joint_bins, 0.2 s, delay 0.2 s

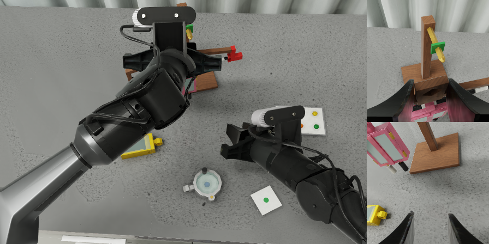R joints 35 74 -39 18 -1 10, 298 -72 116, 69 51 -51, 35 -85 -38, 30. L joints -50 96 -99 42 61 -57, 386 50 242, 80 -2 -60, 0 -100 3, 30. Camera -1 -5 715, 46 7 -88, 6 -100 -4

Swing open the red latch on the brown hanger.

114 146 125 107 92 180 79 132 120 143 129 121 125 0
